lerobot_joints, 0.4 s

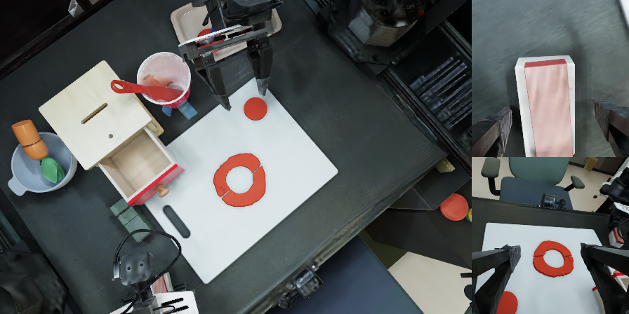R joints -35 10 26 62 87 -147, 11 -108 179, -86 30 -41, 19 94 29, 62. L joints -40 5 40 -169 -48 66, -168 235 21, 12 -6 -99, -40 -92 0, 56. Camera -110 11 693, 10 -9 -99, -63 -78 0
{"right_j1.pos": -34.7, "right_j2.pos": 10.2, "right_j3.pos": 25.6, "right_j4.pos": 62.2, "right_j5.pos": 86.8, "right_j6.pos": -147.2, "right_grip.pos": 99, "left_j1.pos": -39.9, "left_j2.pos": 5.3, "left_j3.pos": 39.7, "left_j4.pos": -169.1, "left_j5.pos": -47.6, "left_j6.pos": 65.6, "left_grip.pos": 90}

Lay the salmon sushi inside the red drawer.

{"right_j1.pos": -34.7, "right_j2.pos": 10.2, "right_j3.pos": 25.6, "right_j4.pos": 62.2, "right_j5.pos": 86.8, "right_j6.pos": -147.2, "right_grip.pos": 100, "left_j1.pos": -39.8, "left_j2.pos": 5.9, "left_j3.pos": 39.8, "left_j4.pos": -169.0, "left_j5.pos": -47.6, "left_j6.pos": 64.9, "left_grip.pos": 90}
